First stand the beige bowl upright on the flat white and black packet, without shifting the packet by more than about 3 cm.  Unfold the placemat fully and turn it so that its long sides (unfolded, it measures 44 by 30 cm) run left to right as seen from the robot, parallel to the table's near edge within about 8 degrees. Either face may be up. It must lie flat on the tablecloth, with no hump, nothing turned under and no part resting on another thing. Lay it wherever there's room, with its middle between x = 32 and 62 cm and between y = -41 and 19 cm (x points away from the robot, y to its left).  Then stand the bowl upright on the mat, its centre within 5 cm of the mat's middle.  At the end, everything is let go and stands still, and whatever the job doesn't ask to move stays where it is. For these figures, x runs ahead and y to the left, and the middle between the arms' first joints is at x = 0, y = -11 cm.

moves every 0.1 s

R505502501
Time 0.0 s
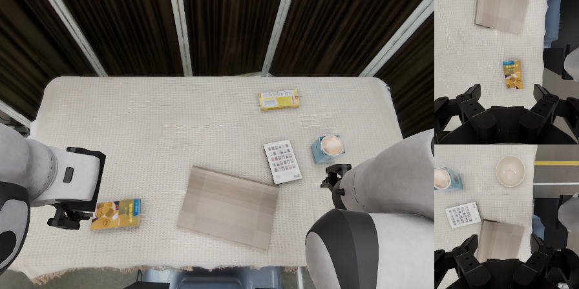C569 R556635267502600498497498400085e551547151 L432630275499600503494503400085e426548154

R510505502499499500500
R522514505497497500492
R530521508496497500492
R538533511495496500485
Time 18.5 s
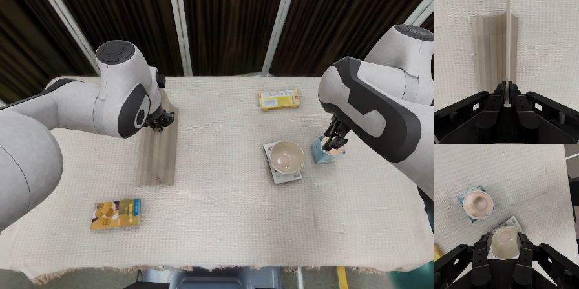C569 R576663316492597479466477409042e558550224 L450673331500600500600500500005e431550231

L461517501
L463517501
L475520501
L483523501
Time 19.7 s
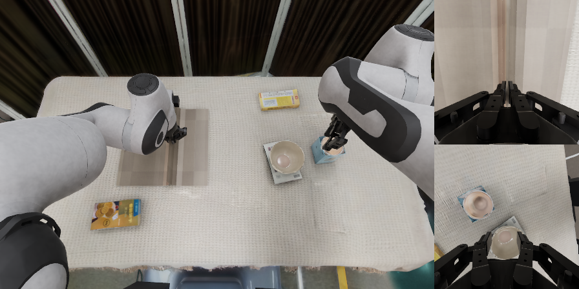C569 R576663316492597479466477409042e558550224 L460698331500600500600500499005e436560244

L525516502
L516512502
L504505501
L500502501
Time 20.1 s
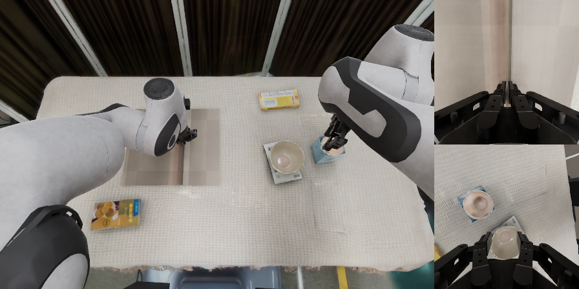C569 R576663316492597479466477409042e558550224 L466702331500600500600500499005e439563247

hold
hold
L503502501500500500514
L506503501500500500514
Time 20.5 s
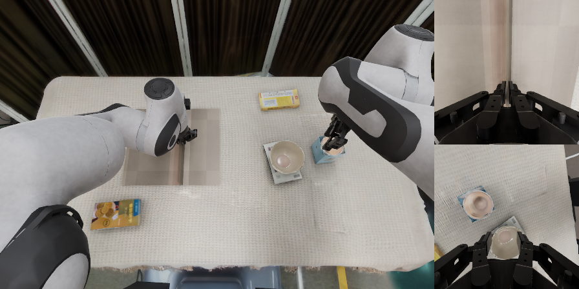C569 R576663316492597479466477409042e558550224 L466702331500600500600500499010e439563247

L508503500500500500533
L508503500500500500524
L507502500500500500540
L507503501500500500536
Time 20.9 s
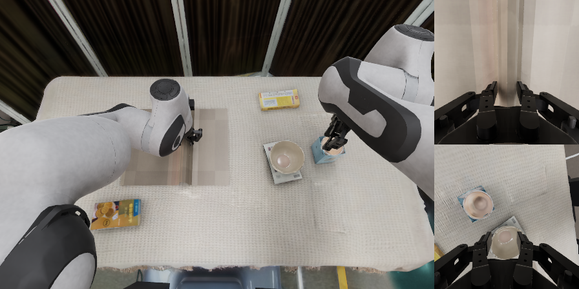C569 R576663316492597479466477409042e558550224 L470703331501600500600499499038e440564248

L507503500500500500540
L507503500500500500536
R496504504 L504496501500500500528
R492507507 L501489501500500500518
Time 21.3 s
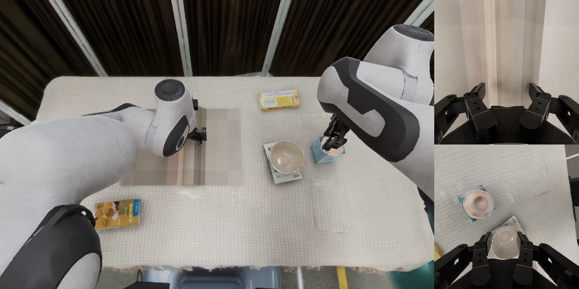C569 R576664317492597479466477409042e558551225 L472703331501600500600499499075e441564247

R481516516 L498473499500500501513
R473522523 L498462497
R470526527 L489450492499500500505
R471525526 L480447488
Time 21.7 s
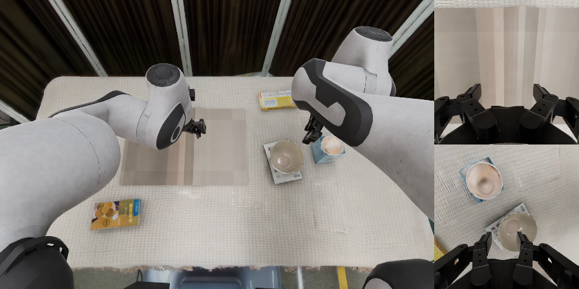C569 R565674326492597479466477409042e555556233 L469686331500600500600500499084e439556238

R481516517500500500500 L469447483
R488508511 L467448481
R496502504 L461457477
L454464475
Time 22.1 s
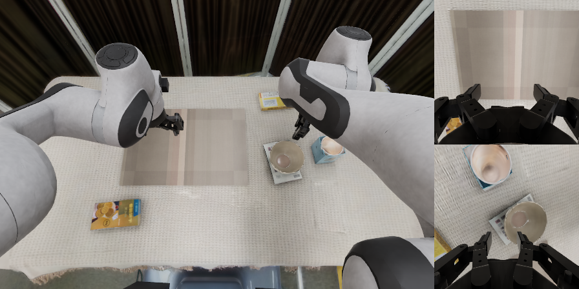C569 R560677330493597479466477409042e554560238 L453665323500600500600500499085e433546221

L450479474
L452488474
L460502477
L464510481
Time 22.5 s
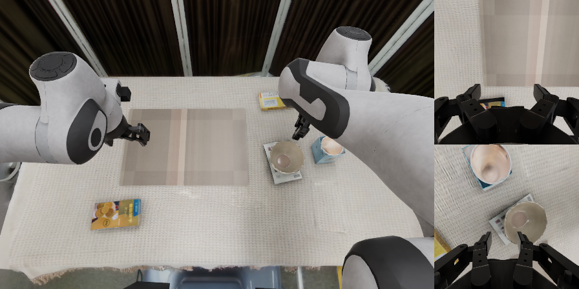C569 R560678330493597479466477409042e554560238 L434661313500600499600500499085e429542209

L477511488
L487507493
L497500497
hold
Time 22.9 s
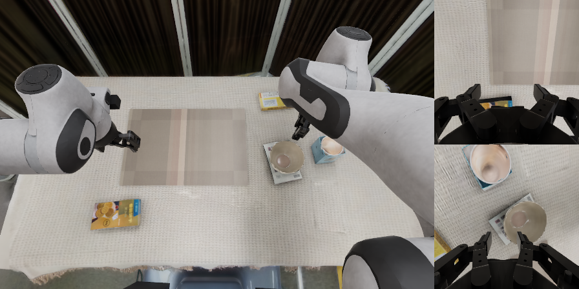C569 R560678330492597479466477409042e554560238 L428664311500600500600500499085e428542208

hold
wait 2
R500504499
R500509498
R499521496
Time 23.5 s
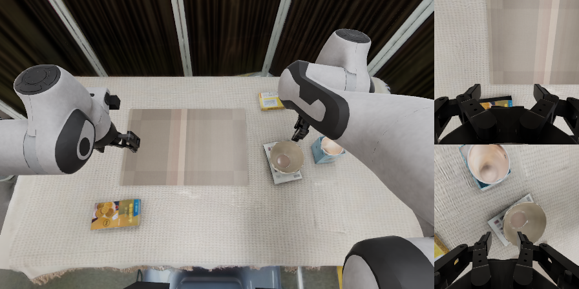C569 R560680329492597478466477409042e554560239 L428664311500600500600500499085e428542208

R498530495
R498534495500499500490
R498531496501499500490
R499521498501500500490
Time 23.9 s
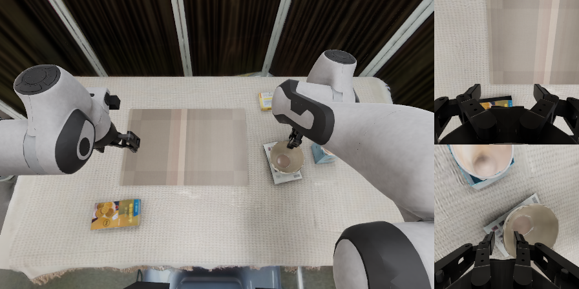C569 R559692327493597478466477409032e554563242 L428664311500600500600500499085e428542208

R499514498
R500506500500500500478
R500504501500499500480
R500502501500499500473
